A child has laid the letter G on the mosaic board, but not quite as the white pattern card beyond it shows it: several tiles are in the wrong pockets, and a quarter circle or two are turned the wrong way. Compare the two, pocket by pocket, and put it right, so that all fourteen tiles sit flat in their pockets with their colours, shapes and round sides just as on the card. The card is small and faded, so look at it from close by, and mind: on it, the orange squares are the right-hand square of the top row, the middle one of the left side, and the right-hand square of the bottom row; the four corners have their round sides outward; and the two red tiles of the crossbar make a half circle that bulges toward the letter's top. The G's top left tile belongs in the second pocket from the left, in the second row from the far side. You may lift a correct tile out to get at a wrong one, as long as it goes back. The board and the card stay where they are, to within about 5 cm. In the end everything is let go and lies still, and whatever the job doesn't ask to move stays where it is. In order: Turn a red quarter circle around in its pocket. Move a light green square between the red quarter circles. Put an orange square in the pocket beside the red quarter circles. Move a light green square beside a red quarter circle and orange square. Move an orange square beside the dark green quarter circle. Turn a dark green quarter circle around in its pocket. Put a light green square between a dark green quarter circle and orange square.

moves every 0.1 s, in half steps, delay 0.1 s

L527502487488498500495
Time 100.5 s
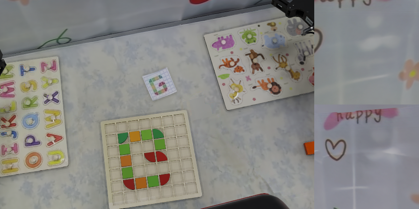C574 R569686372454524585588502547064e596677252 L411687332502527596600500498065e446678217

L556504476476498499495
L551506482481500502495
L545510478480498500495e495500485
L556512473474498499495e487498485
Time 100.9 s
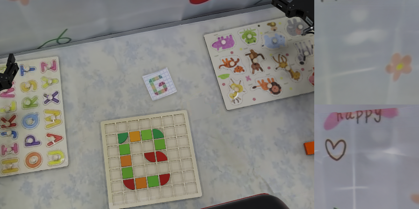C574 R569686372454524585588502547064e596677252 L420687329501539592600498500059e448678216

L547508477481500504495
L544508476481498502495
L560512473476498499495e485494511
L559508479480500500495e475490511
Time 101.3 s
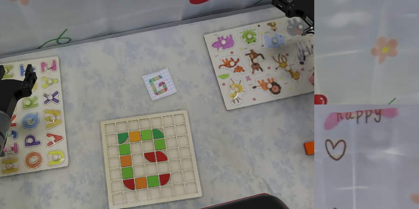C574 R569686372454524585588502547064e596677252 L431689323499553585600497503053e447678216

L549510477481500502495
L556512473479498502495
L564510476480500500495
L564512476480500500495e480484539
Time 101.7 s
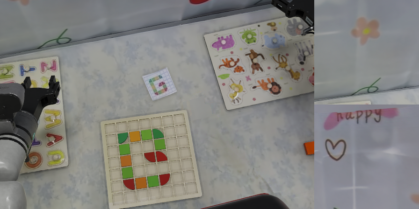C574 R569686372454524585588502547064e596677252 L442691318498566575600497505046e445676221

L566514475480500500495e476480540
L560514473479502504495
L560516475479500502495
L568518475480500500495
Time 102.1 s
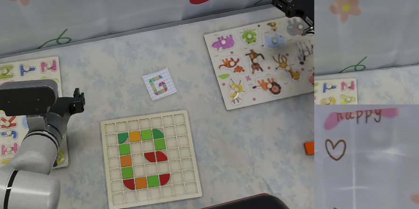C574 R569686372454524585588502547064e596677252 L455695312498577564600497507040e444673230

L568520475480500498495e506478550
L544510486488500500495e482478531
L534512484487502504495
L547520477482498500500
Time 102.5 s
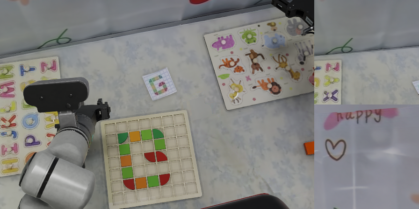C574 R569686372454524585588502547064e596677252 L466698308498584554600497508034e447670239

L569524473480500498500
L568524475480500498500e524478542
L567526473478500500500e518474542
L556524476479502502500
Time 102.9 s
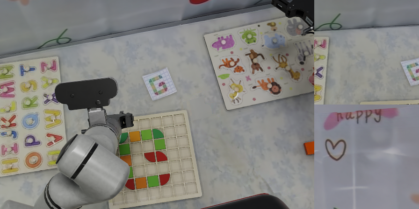C574 R569686372454524585588502547064e596677252 L479704302498591541599497511032e453668246

L560526477478502500500
L565528472476500497500
L556522476480500498500e521478527
L553524478480500498500e515474529
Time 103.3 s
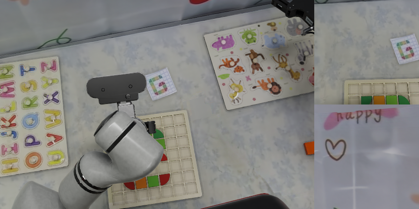C574 R569686372454524585588502547064e596677252 L490710297499597526599498512032e460664252

L546524483480500500500
L544522482482500498500
L533512488490500498500
L524510491492500498500e496478520
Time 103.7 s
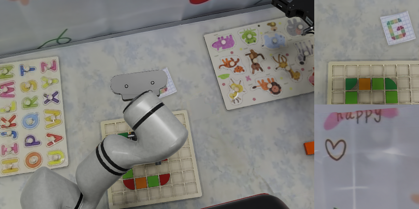C574 R569686372454524585588502547064e596677252 L499714293499599512599499513032e464660256

L524512491490500500500e491472523
L517510495492500500500
L515508497494500499500
L516508493494500499500
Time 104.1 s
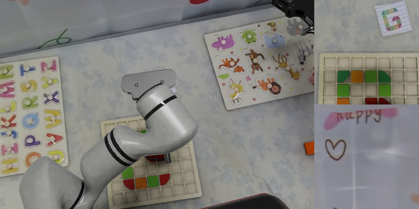C574 R569686372454524585588502547064e596677252 L503717291500600506599500514032e465657259

L516506493494500499500e495476517
L515506495494500499500e492470521
L508504500494500501500
L509504498
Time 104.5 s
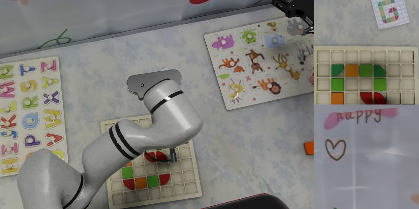C574 R569686372454524585588502547064e596677252 L506718290500600501599500515032e464654262

L509502498
L504502499e495488507
Le492488509
L499498504
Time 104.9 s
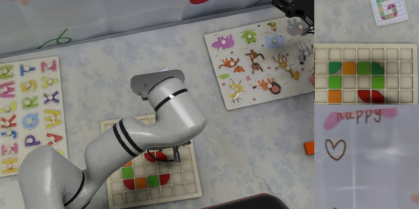C574 R569686372454524585588502547064e596677252 L507719289500600500599500515032e465652263

hold
hold
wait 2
L489520496498492500500
L477538493500482500500
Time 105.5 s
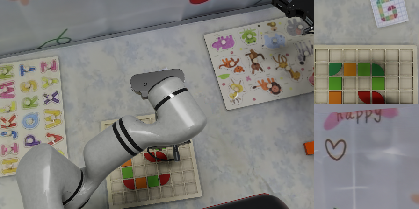C574 R569686372454524585588502547064e596677252 L507719290500600500599500516032e464652263

L469548490500478500500
L472548488498480500500e464514485
L474546489498482500500e465506491
L475536495500484500500
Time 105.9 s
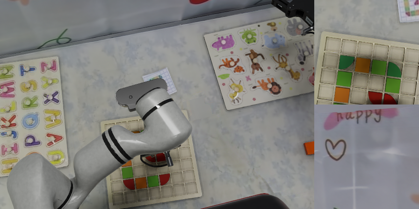C574 R569686372454524585588502547064e596677252 L502728288500600500596500530032e459656259

L480530496500486500500
L488518498500492500500
L491514496500494500500
L493516496500494500500e483492503
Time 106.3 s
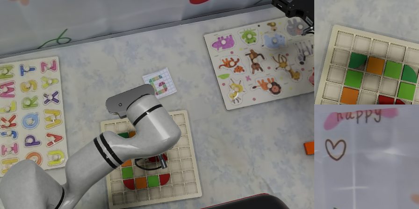C574 R569686372454524585588502547064e596677252 L498733287500600500593500537032e456658257

L491516496500494500500e483488505
L490512500500494500500
L490512500500494500500
L490514498500494500500
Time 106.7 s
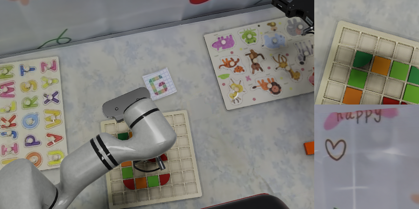C574 R569686372454524585588502547064e596677252 L497736286501600500591500541032e453657257

L490514498500494500500
L492508498e491492504
L496502499e493488507
hold
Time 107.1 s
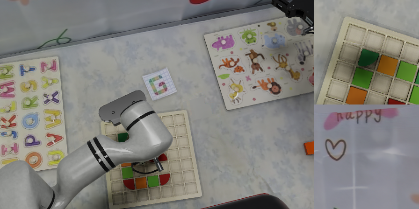C574 R569686372454524585588502547064e596677252 L496738286501600499590499544032e452657257

hold
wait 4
L500500500500456502500
L500500500500412502500
L501502496500402500500
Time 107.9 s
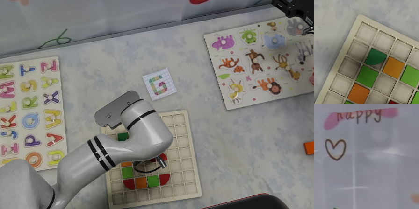C574 R569686372454524585588502547064e596677252 L496738287500600500577500564032e453658257

L501504494500400498500
L503502495498400498500
L503502496498402500500e512512490
L503508495496432501500e506500501
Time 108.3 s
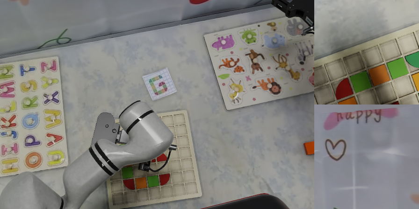C574 R569686372454524585588502547064e596677252 L496738286500600500511500599032e455662253

L503512495494466501500
L505508497496486499500
L506502499
Le495494505
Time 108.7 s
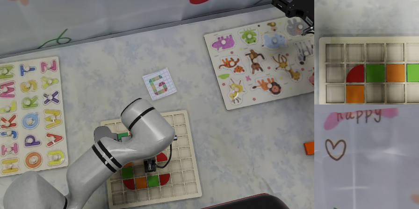C574 R569686372454524585588502547064e596677252 L496740286500600498486502599032e457662254

Le493494505
hold
hold
hold
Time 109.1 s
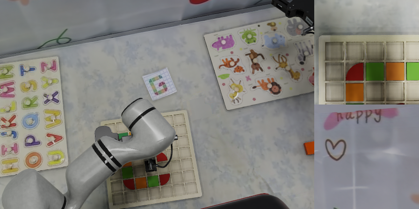C574 R569686372454524585588502547064e596677252 L496740286500600498486502599032e456662254

hold
hold
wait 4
L500506500
L502512500
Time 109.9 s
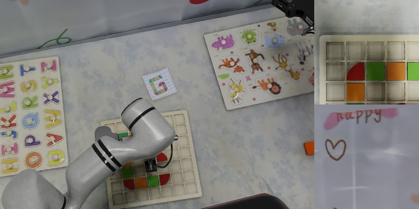C574 R569686372454524585588502547064e596677252 L496740286500600498486503599032e456662254

L502508500
L502506498e490488510
L502506498e487484512
L497502504
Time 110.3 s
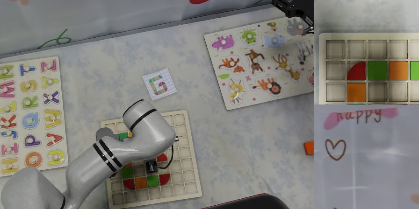C574 R569686372454524585588502547064e596677252 L497742285500600497486503599032e456661255

hold
hold
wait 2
L500504500
L500506500
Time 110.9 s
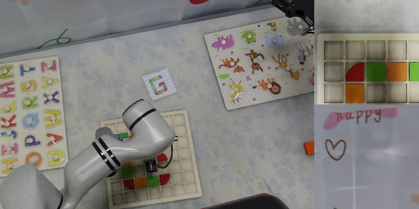C574 R569686372454524585588502547064e596677252 L496742286500600498486503599032e455660255

hold
hold
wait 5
L500504500
L500506500502498500500
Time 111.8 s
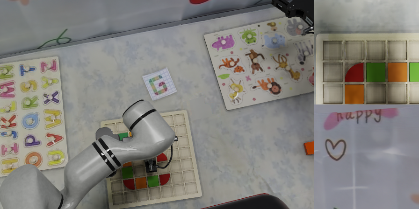C574 R569686372454524585588502547064e596677252 L496743286500600498486502599032e455660255

L500504500
Le495494505
Le497494505
hold
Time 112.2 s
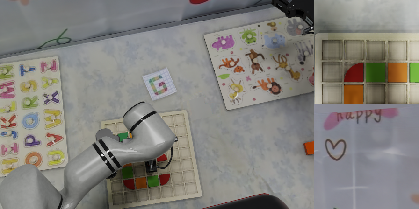C574 R569686372454524585588502547064e596677252 L496743286500600499485501599031e455660255

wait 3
L502502500
L502502502498500500495
L501502504500500500495
L502502502502500498495e490486510
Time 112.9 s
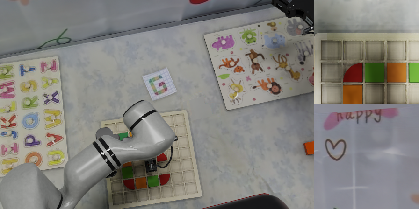C574 R569686372454524585588502547064e596677252 L496743286500600498485502599027e455659256

L502502500504500499495e486486509
L500502500504500501495
hold
hold
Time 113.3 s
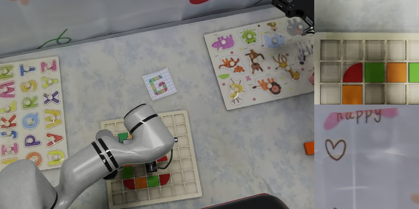C574 R569686372454524585588502547064e596677252 L496743286500600500485500599023e453658257

hold
hold
L502494500
L502488500
L500478502
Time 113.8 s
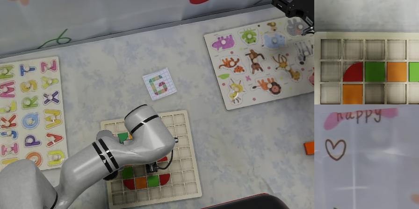C574 R569686372454524585588502547064e596677252 L497743286500600501485499599023e453657257

L497472504
L525476495495500503500
L548484485491500504500e551476529
L556490483493502503500e554478525
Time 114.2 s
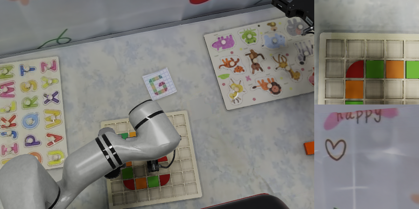C574 R569686372454524585588502547064e596677252 L497739286498600499484501599023e454656259

L539498487495502505500
L533502488495502505500
L531502488
L526502491496500501500
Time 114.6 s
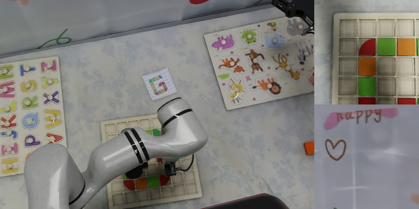C574 R569686372454524585588502547064e596677252 L507739282495600494485505599023e465653262

L522502494e526480511
L519500496498500502500e522478513
L515500499
L510500500
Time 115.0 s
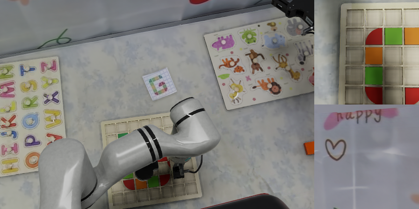C574 R569686372454524585588502547064e596677252 L511739281494599492485507599023e470650264

L507506497
L502510500
L500508500e505490505
Le505488507
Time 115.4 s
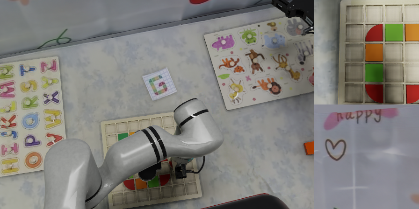C574 R569686372454524585588502547064e596677252 L512741281494599492485507599023e471650264

L501496504
L501498504
hold
hold
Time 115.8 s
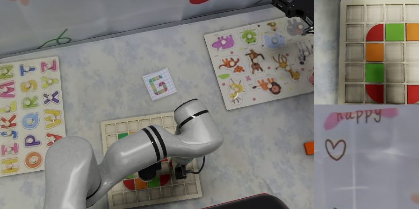C574 R569686372454524585588502547064e596677252 L512741281494599492485507599023e471649264

hold
L500504498
L500508498498502502500
L500510498
L504506499
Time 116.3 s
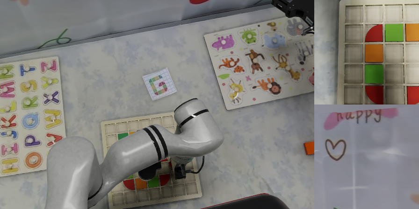C574 R569686372454524585588502547064e596677252 L512742281493599491485508599023e472649264

L504502501e501488506
L503500505e502482509
L503500507
L503500505
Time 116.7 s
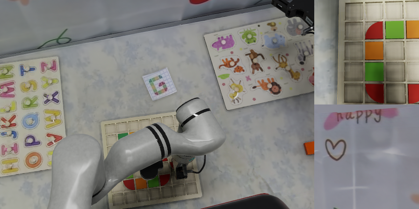C574 R569686372454524585588502547064e596677252 L512743281493599491486508599023e473647265

hold
L502502500
hold
Le497492505
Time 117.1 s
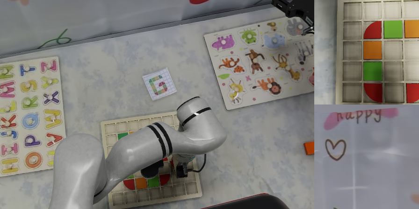C574 R569686372454524585588502547064e596677252 L513743282493599491486508599023e474647265

Le497490505
hold
hold
hold
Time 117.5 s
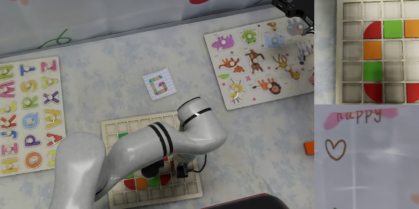C574 R569686372454524585588502547064e596677252 L513743282493599491486508599023e474646266

hold
hold
hold
hold
